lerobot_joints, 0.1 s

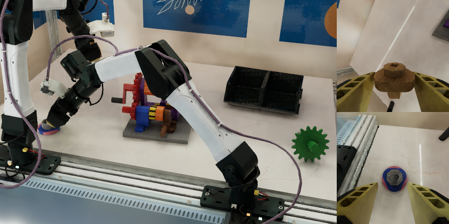R joints 67 143 117 -23 -21 -23, 177 298 49, -11 70 -71, 99 15 0, 58. L joints -2 98 83 -47 9 56, 419 262 171, 47 -17 -87, -78 -53 -32, 68. Camera -816 -344 756, 82 23 -52, 27 -96 0
{"right_j1.pos": 67.4, "right_j2.pos": 142.9, "right_j3.pos": 116.5, "right_j4.pos": -23.0, "right_j5.pos": -21.3, "right_j6.pos": -22.7, "right_grip.pos": 63, "left_j1.pos": -2.5, "left_j2.pos": 98.0, "left_j3.pos": 83.3, "left_j4.pos": -46.6, "left_j5.pos": 8.7, "left_j6.pos": 56.2, "left_grip.pos": 73}

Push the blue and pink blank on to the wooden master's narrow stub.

{"right_j1.pos": 67.3, "right_j2.pos": 142.8, "right_j3.pos": 116.6, "right_j4.pos": -23.5, "right_j5.pos": -21.2, "right_j6.pos": -22.6, "right_grip.pos": 62, "left_j1.pos": -2.5, "left_j2.pos": 98.0, "left_j3.pos": 83.3, "left_j4.pos": -46.6, "left_j5.pos": 8.7, "left_j6.pos": 56.2, "left_grip.pos": 29}
